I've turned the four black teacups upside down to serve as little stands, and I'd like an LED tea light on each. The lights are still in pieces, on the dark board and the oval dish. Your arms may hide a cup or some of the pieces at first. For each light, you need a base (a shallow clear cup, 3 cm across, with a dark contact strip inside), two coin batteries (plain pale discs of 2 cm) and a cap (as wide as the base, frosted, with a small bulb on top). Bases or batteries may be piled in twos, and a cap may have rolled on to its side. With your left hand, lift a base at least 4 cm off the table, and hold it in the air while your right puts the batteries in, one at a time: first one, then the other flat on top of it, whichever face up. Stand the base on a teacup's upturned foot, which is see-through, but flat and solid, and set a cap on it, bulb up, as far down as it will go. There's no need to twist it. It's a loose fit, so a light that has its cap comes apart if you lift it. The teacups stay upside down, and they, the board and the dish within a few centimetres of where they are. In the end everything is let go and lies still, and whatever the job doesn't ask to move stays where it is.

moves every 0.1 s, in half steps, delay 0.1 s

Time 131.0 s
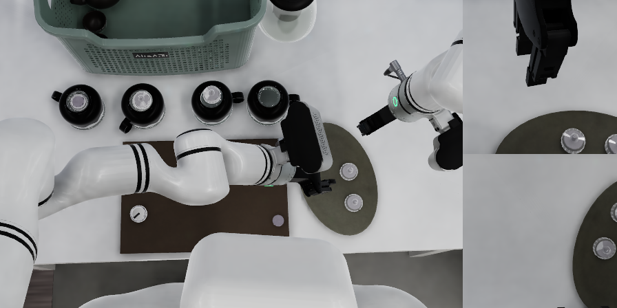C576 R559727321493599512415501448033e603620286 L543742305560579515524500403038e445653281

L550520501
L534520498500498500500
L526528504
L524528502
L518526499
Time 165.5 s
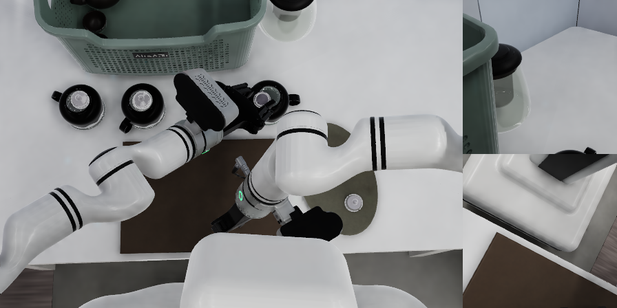C576 R499737279475596485419471450028e571643291 L515736336561557554566501425024e426667259

L510508503
L506510500
L506512500
L506510500
L506510498
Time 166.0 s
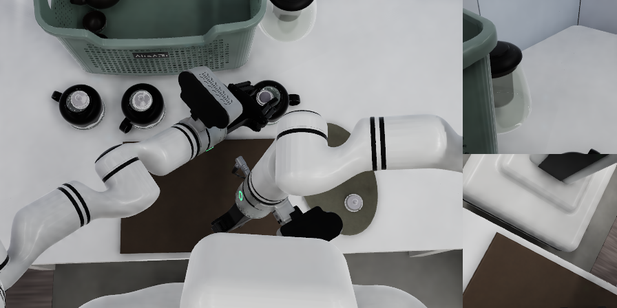C576 R499737279475596485419471450028e571643291 L516738337561557555566501425024e428667261

L506510500
L504508498
L502508496
L500506496
L498506496
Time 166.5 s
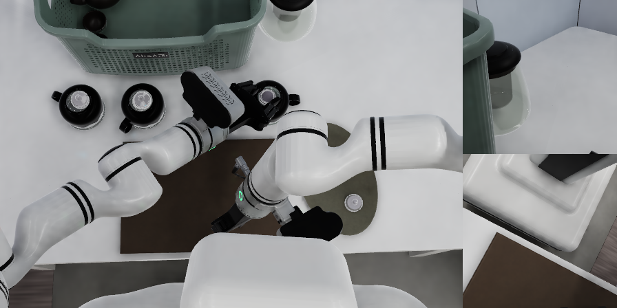C576 R499737279475596485419471450028e571643291 L517738337562556555566501425024e429667261

L498508496
L498508496
L498506496
L498506496
L498506496
R527498512 L500502498
R557494522 L500498500
R549496519
R547496519 L498498502500500500515
R555494522 L498498502500500500515
R570496531 L500496502500500500511
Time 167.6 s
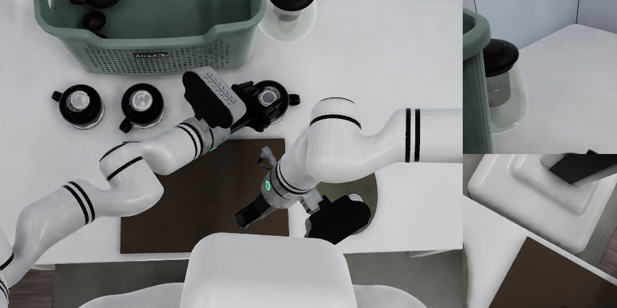C576 R510735283475596485419471449028e580641290 L517739337562558554566500425032e429667262

R545496517 L502494504
R545496517 L498482500
R555492520 L494470494
R570494529 L491470489
R543496517e533498482 L490482493
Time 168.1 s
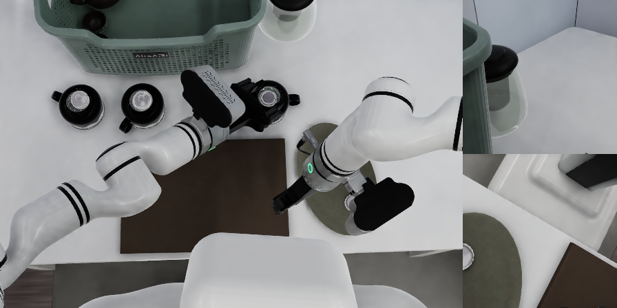C576 R524734289475596485419471449028e592637288 L517735336562557554566500425038e427666261

R545496519e531500480 L501494480500504504500
R559496522 L512498467497508508500
R574496527 L519498459497512510500
R545496517 L510500475498508506500
R545496517 L516502465497510508500
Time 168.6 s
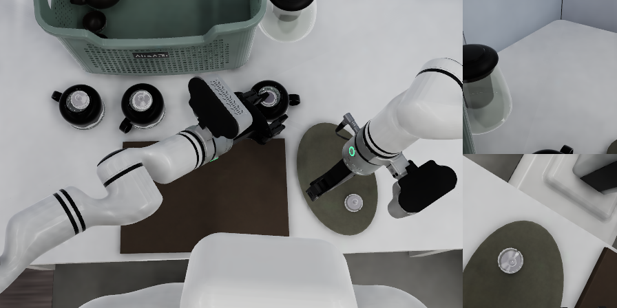C576 R537733294475596485419471449028e601634283 L519734329562561549561502421038e425666259

R555494522 L526506446495516512500
R574496527 L536502434495520512500
R545496515 L523500461498512506500
R545496517 L525502460498514506500
R555494522 L530504444495518510500
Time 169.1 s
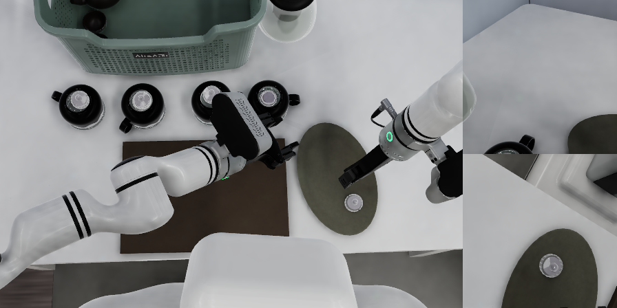C576 R550732299475596485419471449028e607631279 L524735317562568540551503414038e426666262

R574494527 L539502432495522510500
R543496515 L525500458498514506500
R543496515e509504487 L523502459496514506500
R553492520e511504487 L530504446493520508500
R567496520 L536502436495522508500
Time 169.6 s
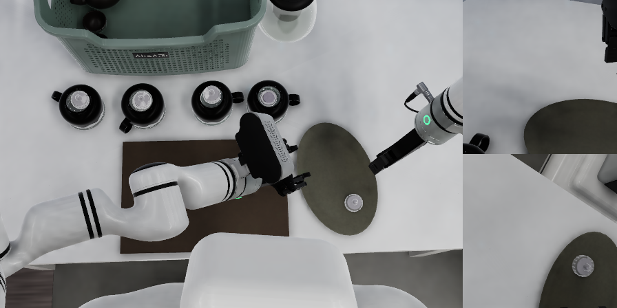C576 R563730304475596486419471449028e610630276 L530737304561574528538503408038e429664266

R541496513 L525500458498514504500e518500507
R531496512 L520500467498510502500
R531496512 L516500469496510502500
R533496512 L518500469498510502500
R523496510 L513500479498508502500
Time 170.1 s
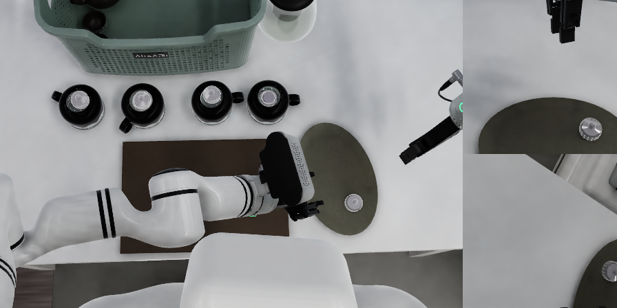C576 R574730308475596485419471449028e611629275 L535738294561577518527502404038e433663269

R519496509 L511500481498506502500
R514498507 L509500485500506502500
R510496507 L509500487
R508496507 L509498489498504500500
R509496509 L507500488e507488516
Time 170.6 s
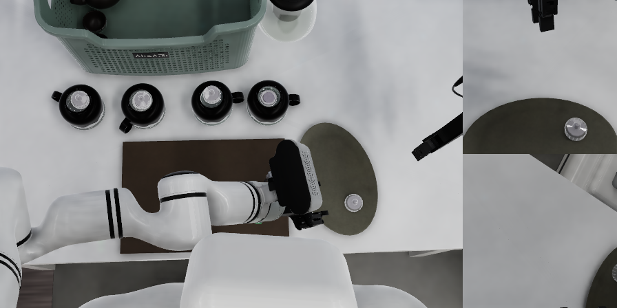C576 R579729310475596485418471450028e611629275 L537738290560578514522501403038e435663270

R509496509 L507500490500504500500e507488516
R508498507 L504500494502506502500
R502498504
R496498502
R494498502
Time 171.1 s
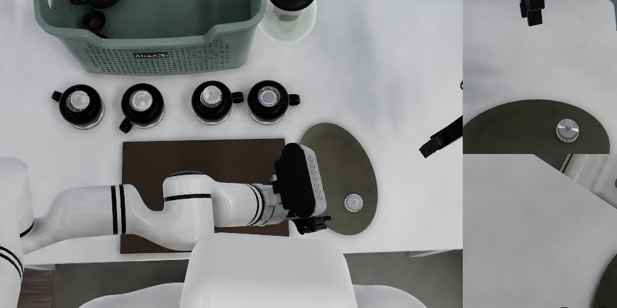C576 R582729311476596485418472450028e611629275 L538738289560579512520500402038e436661273

R494498502
R494498502
R496498502
R496498502
hold
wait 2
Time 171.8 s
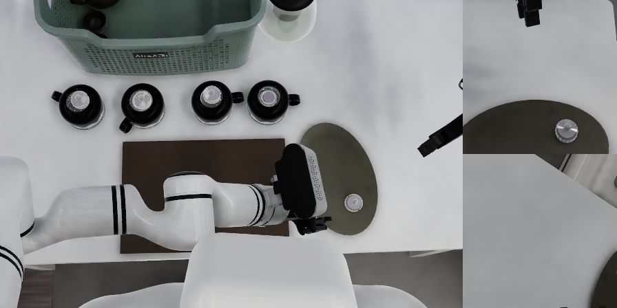C576 R581729311475596485419471450028e611629276 L538738288560579512519500402038e438661273

hold
L526512506
L551524509
L568526508
L570526509
L550518507
L536516502
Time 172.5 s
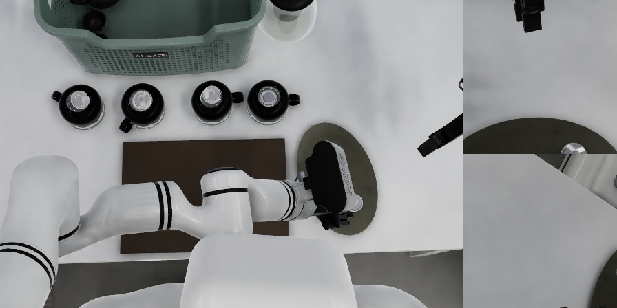C576 R581729311475596485419471450028e611629276 L550745291560579512519501402038e450662273

L530526504
L524526502e538488506
L516522499e535474522
L510514505
L508508505
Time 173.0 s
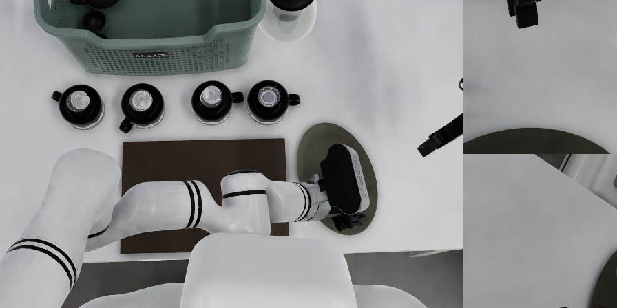C576 R581729311475596485419471450028e611629276 L555751291560579512520500402038e459659275

L506502502502500498485
L504500502502502500485
L502500500500500500490
L500500500500500500495
L500500500500500500495
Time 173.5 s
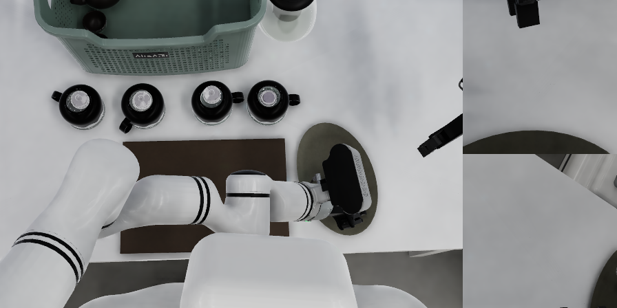C576 R581729311475596485419471450028e611629276 L556752292560579512520500402029e462656277

L498500500500500500495
L498480500500500500505
L498462502
L493446516e465492516
L482442525e461486519
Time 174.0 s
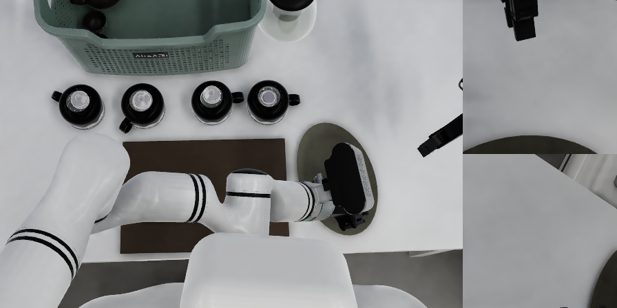C576 R581729311475596485419471450028e611629276 L556747291560579512519500402029e460655279

L485466519
L493490510
hold
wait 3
L479492519502492496500
L455486539504482494500
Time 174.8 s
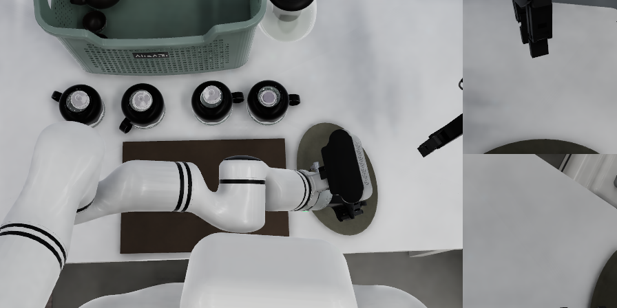C576 R581729311475596485419471450028e611629276 L554740294561578513520500402029e454654281

L458494535504486498500
L460494533502488498500
L453486539502482494500
L438488552506478494500
L460496531504488498500
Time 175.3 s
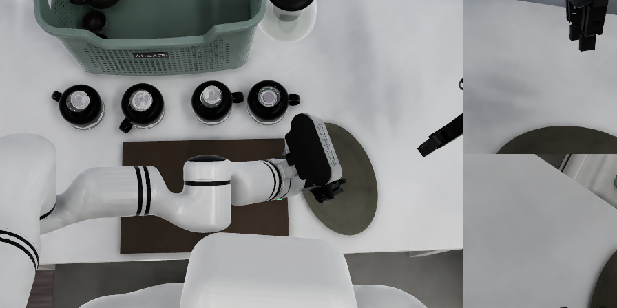C576 R581729311475596485419471450028e611629276 L543737304561575524534502406029e442657278

L460494531502488496500
L453486539505484492500
L439488550505480492500
L462494528502488496500
L460494529502488496500
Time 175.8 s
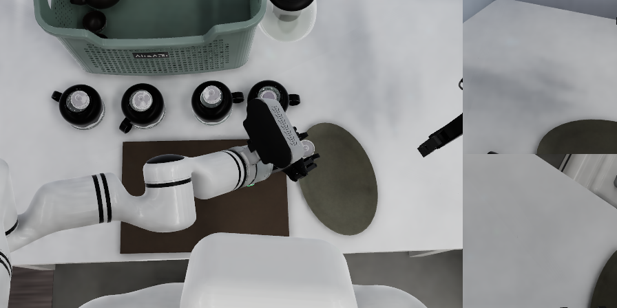C576 R581729311475596485419471450028e611629276 L533734312561571534545503411029e432660273

L453488537505484490500
L437488550505480490500e457520449
L460494527502488494500e476516462
L462494526501486492500
L460488533503486490500
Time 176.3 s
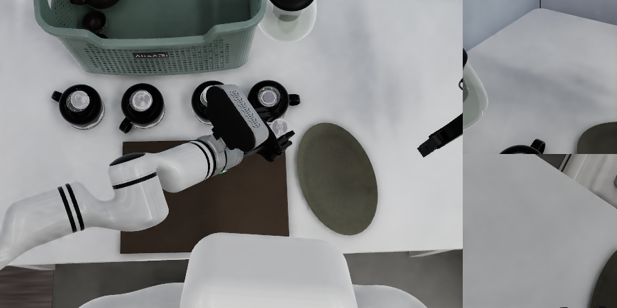C576 R581729311475596485419471450028e611629276 L522731322561566544557502418029e424663264

L449492539505484492500
L462494528504488494500e486510471
L472500524502492496500
L480502525500494496500
L485504521
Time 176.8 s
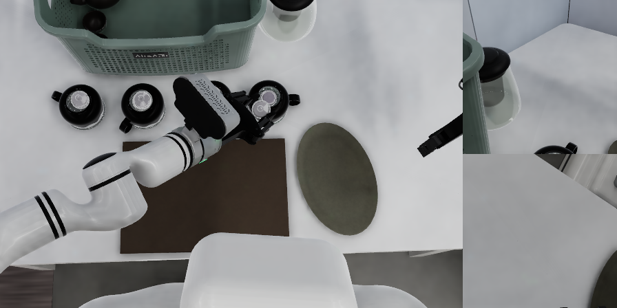C576 R581729311475596485419471450028e611629276 L513729329560561552565500424029e420664259

L497506514e509508493
L505510510e514512493
L510512505
L508508507
L510506507
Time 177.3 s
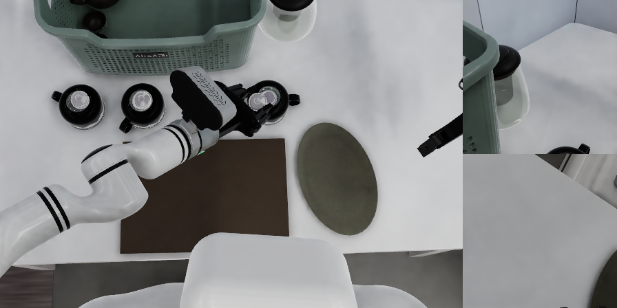C576 R581729311475596485419471450028e611629276 L513731332560561552566500425029e421665259

L508508505
L510508505
L506506502
L504502498
hold
